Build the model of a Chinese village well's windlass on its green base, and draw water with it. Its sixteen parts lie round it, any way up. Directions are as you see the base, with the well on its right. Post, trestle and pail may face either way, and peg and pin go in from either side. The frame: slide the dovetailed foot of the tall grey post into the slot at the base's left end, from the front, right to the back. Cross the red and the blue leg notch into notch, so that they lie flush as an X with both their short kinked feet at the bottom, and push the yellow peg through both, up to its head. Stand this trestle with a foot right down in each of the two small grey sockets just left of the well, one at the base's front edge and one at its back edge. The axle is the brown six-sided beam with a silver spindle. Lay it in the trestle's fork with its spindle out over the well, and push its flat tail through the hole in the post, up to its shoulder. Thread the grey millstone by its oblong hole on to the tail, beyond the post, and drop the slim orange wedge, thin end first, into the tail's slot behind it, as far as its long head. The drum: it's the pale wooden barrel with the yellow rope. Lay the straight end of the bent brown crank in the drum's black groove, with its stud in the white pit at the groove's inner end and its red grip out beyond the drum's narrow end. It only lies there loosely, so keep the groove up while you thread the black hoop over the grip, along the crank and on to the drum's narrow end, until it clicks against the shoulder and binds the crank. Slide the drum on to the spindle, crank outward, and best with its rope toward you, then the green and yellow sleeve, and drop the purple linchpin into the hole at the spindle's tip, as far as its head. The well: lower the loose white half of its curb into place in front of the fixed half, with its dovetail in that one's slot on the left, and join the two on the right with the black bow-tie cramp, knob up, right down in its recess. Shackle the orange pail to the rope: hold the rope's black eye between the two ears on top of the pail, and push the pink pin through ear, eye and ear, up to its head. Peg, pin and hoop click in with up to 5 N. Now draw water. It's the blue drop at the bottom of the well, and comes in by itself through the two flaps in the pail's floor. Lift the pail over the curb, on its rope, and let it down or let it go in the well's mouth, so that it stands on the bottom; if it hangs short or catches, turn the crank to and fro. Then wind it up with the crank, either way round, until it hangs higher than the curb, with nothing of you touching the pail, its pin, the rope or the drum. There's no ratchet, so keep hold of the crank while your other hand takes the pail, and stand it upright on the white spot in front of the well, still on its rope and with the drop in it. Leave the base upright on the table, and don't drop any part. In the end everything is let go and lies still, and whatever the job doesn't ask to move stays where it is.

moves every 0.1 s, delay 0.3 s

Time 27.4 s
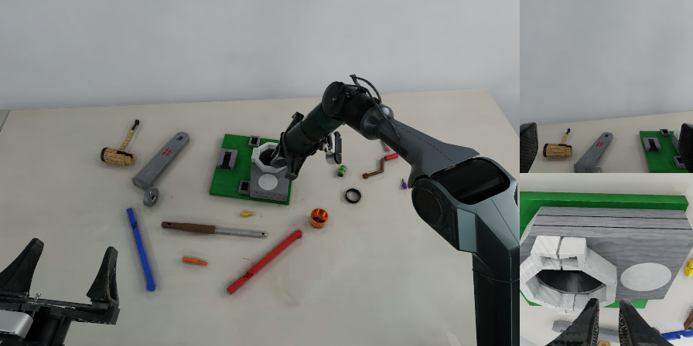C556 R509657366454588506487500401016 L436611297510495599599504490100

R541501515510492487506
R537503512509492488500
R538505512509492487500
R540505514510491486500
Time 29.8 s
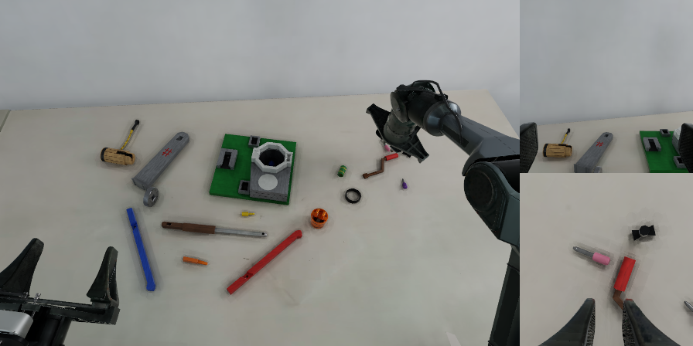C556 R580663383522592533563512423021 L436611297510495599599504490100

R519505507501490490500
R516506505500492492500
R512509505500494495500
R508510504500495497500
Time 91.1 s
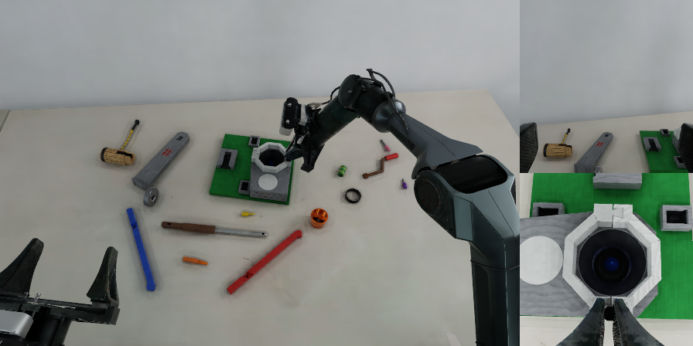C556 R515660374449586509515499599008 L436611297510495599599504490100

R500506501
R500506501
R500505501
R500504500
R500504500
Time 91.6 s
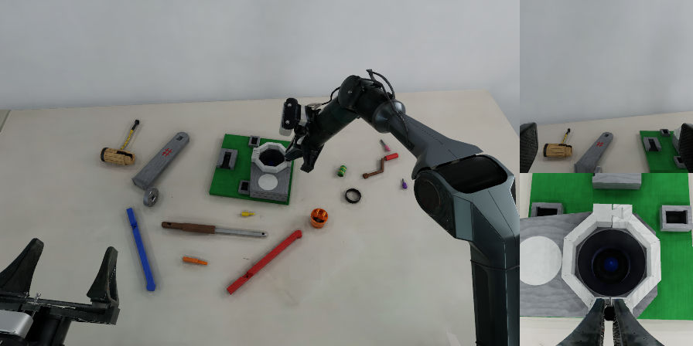C556 R515660374449586509515499599008 L436611297510495599599504490100

R500502500
hold
hold
hold
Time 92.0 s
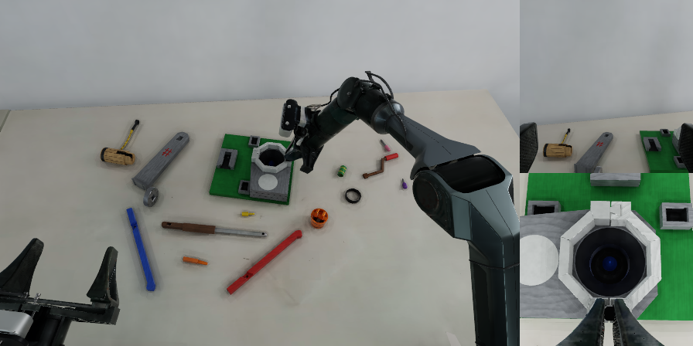C556 R515661374449586509516499599008 L436611297510495599599504490100

hold
hold
R500500500500500500514
R500500500500500500509
R500500500500500500505
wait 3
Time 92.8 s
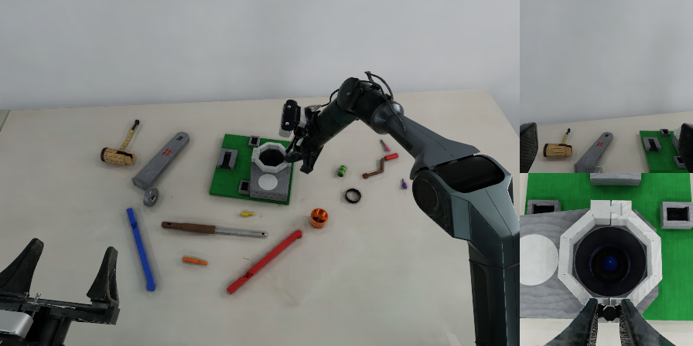C556 R515661374449586509516499599017 L436611297510495599599504490100

R504490499 L500496504497499502460
R509480497 L499492509493498503460
R508467493499501501500 L499487517489498505468
R506456488499502502500 L500485522487498507488
R503459488499503503500 L500487521488498507500
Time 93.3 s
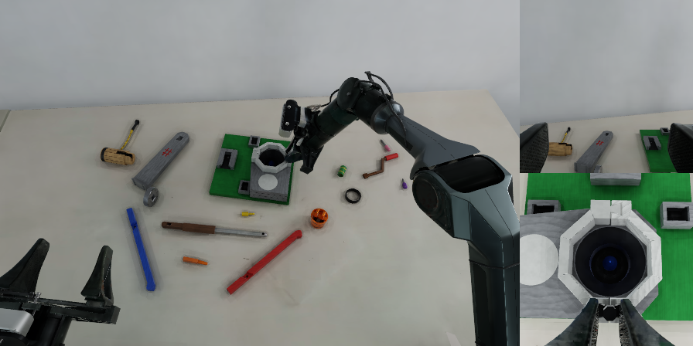C556 R515661374450586509515499599017 L436611298510497599599504490075

R498461482497503504500 L500491525488499507500
R494465476496504505500 L500493529487499507500
R491464471494505505500 L500494532486499507500
R492472479496504505500 L500495522491500505500
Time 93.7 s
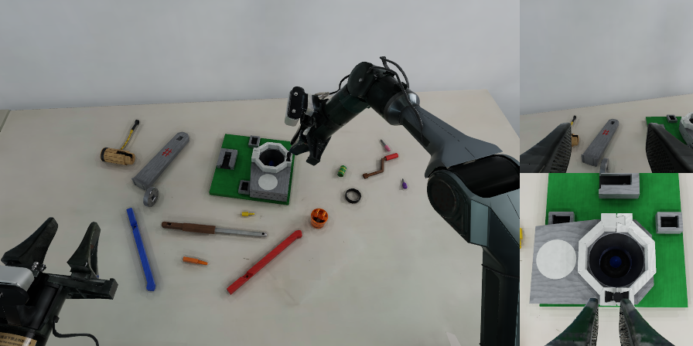C556 R517650371448585509517500599017 L436606304508511599599508491054

R490473476496504505512 L500499525490501505500
R489473470495504506512 L501502532488501505500
R487470465494505507506 L501502539486502505500
R486470464494506508500 L502505542486502504500
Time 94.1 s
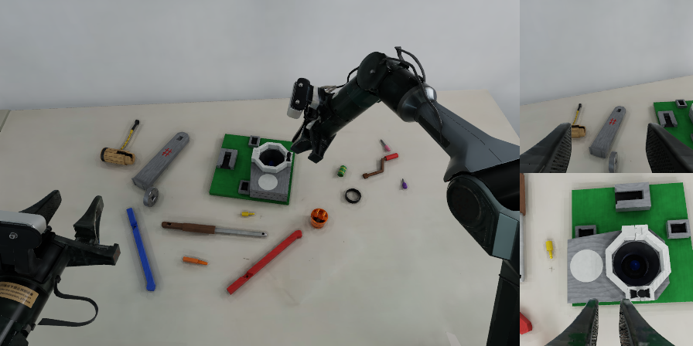C556 R516640365446584508522505597020 L436604313505524597599514491054

R487472464494506508500 L502508542486503504500
R488474464494506507500 L503511542486503503500
R491481476496505505500 L502508528491502502500
R492482478496505505500 L502511527491502502500
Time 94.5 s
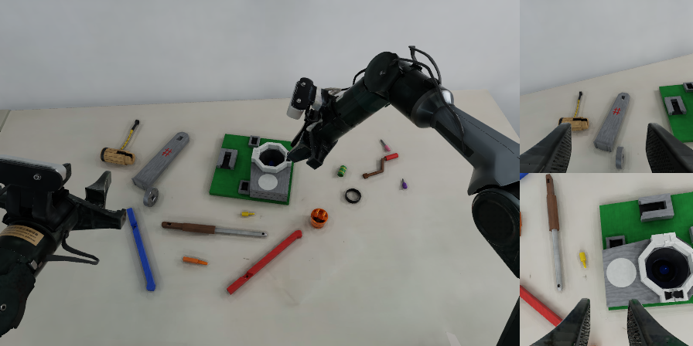C556 R514633354442581505526513596028 L436606326505540592597518487054

R492483476496505505500 L502514531490503502500
R492482472495505506500 L502517538488503502500
R493486480497504505500 L502512526492503501500
R494487482497504505500 L501515525492503500500
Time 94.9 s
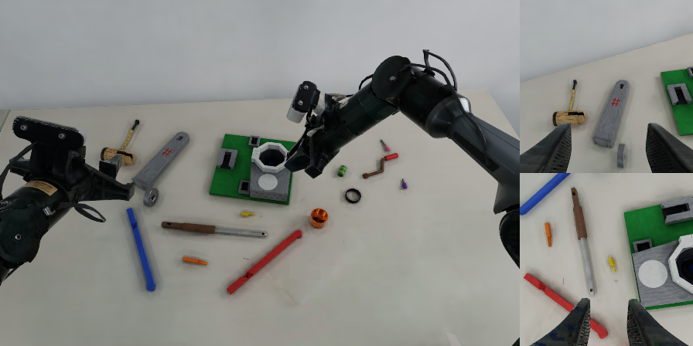C556 R512627345439579503530520593028 L436610337506552585597519482054

R494487482497504505500 L501519528490503501500
R494486478496504505500 L502523534488504501500
R494488484498503504500 L502517523492503500500
R495489485498503504500 L501519522492503501500
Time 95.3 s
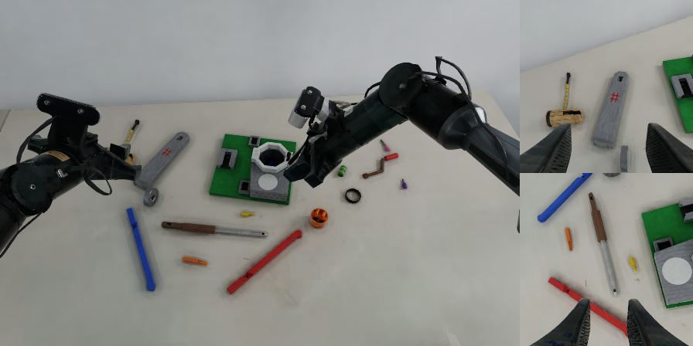C556 R511624338437577501533526591028 L436616347508561579595519476054

R496490484498503504500 L501523524491504500500
R496490482497504504500 L502527530489505500500
R496491487498503504500 L501520520492504500500
R496491488498503504500 L502522518492504499500
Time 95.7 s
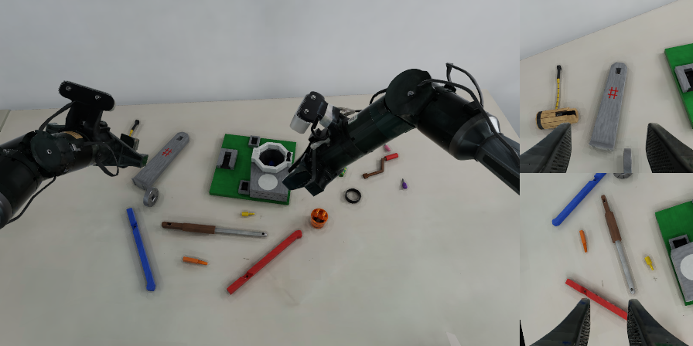C556 R511622331435576500535530589028 L436624357510570571594516470054

R496492488498503504500 L502526520492504499500
R496491485498503504500 L502531524490505499500
R496492490499502503500 L502522516493503499500
R497493494500502502500 L501524514493503499500
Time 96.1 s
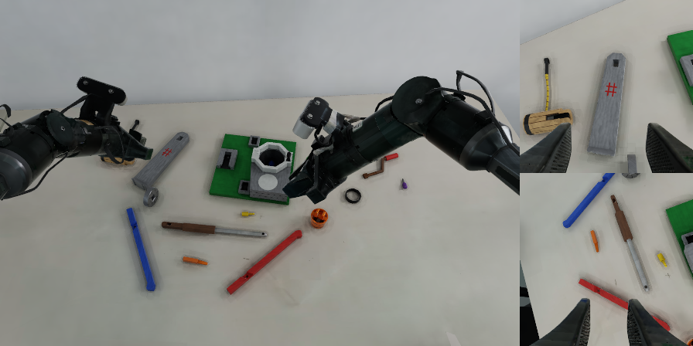C556 R511620327433574499537533587028 L435632363513576564593514465054

R497495498 L501528516492504498500
R497496499 L501533519491505498500
R498496499 L502538517491505498500
R498496499 L502538514492505498500
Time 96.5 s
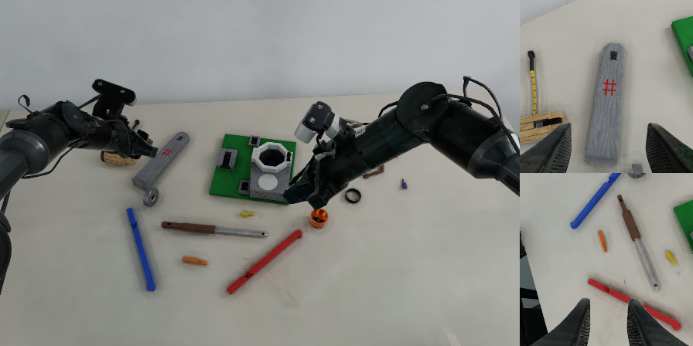C556 R511619324432574499538536586028 L435641369515581556591510461054

R498496499 L503531511494504498500
R498497500 L503526508495503498500
L502522507496502498500
L502519506497502498500
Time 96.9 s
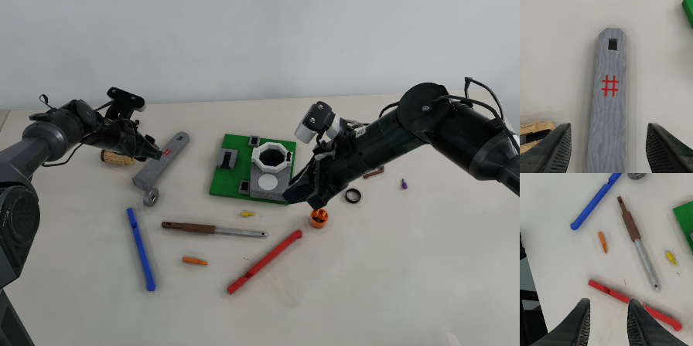C556 R510619324432573500538535586028 L435656375519587546589504455054

L502516505497502498500
L503512503498501499500
L503509502
L504508502499501499500
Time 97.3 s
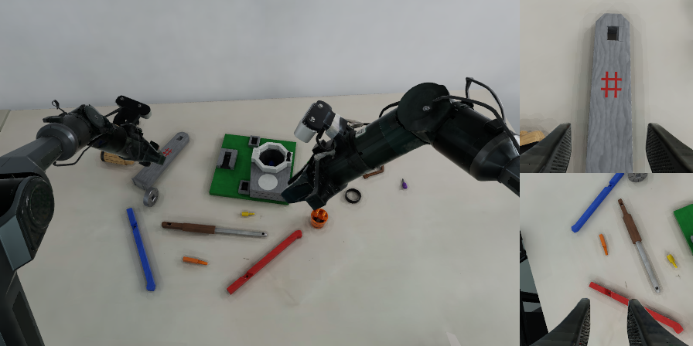C556 R510618324431573500538535585028 L435663377521588543588502453054

L504507503
L505507504
L505506504
L504504505
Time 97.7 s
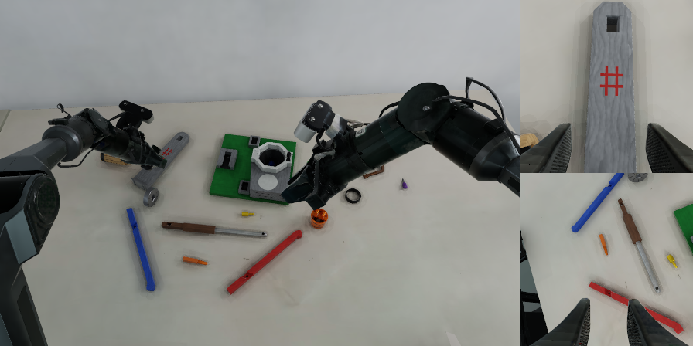C556 R510618324431573500538535585028 L435667377522589540588501452054

L504501504
L504499503
L503498503
L504498503
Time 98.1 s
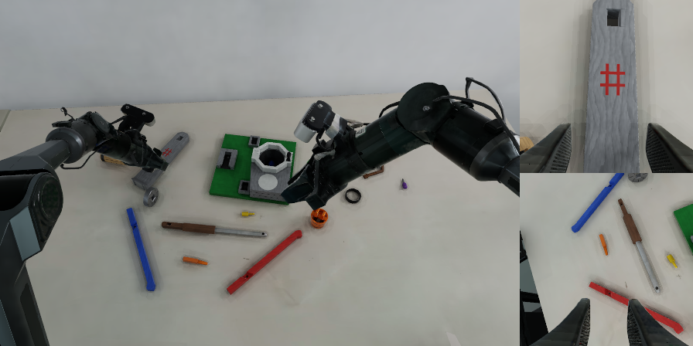C556 R510618324431573500538535585028 L434669377522589540588500452054

L504498503
L503498502
L503499501
L502499501
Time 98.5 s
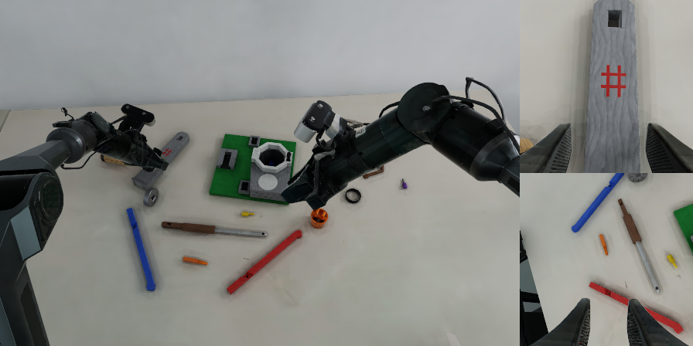C556 R510618324431573500538535585028 L435669378522589541588500452054

hold
hold
hold
hold
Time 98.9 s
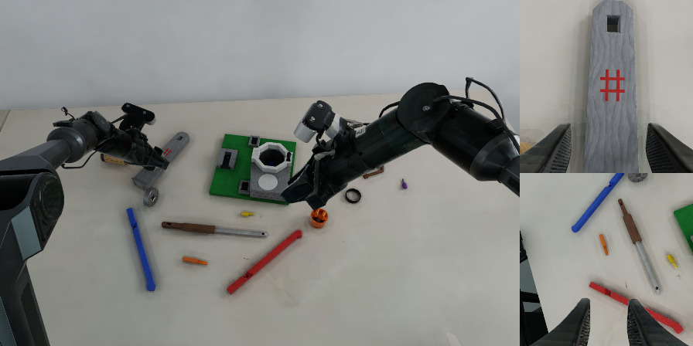C556 R510618324431573500538535585028 L435669378522588541588500452054

L504506501
L507510503500501500500
L508511504
L506509504
L503506505
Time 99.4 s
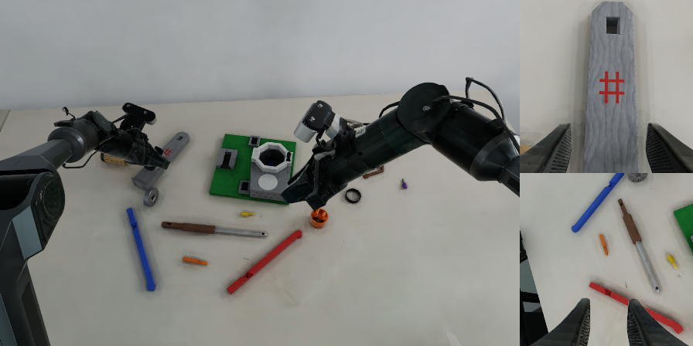C556 R510618324431573500538535585028 L436670379522588541588500452054

L502506505
L501506505
L502507505
L502507505
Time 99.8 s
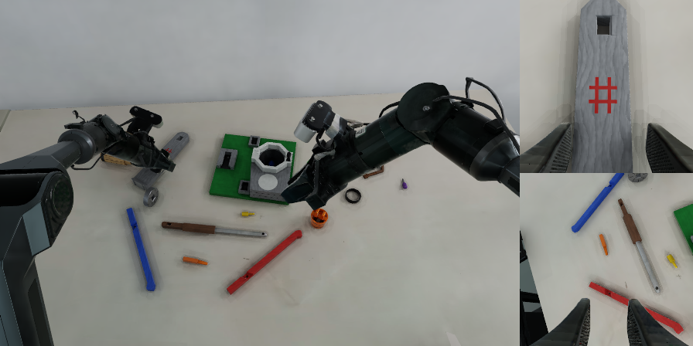C556 R510618324431573500538535585028 L438673380523589540587500451054

L501504504
L500502502
hold
hold
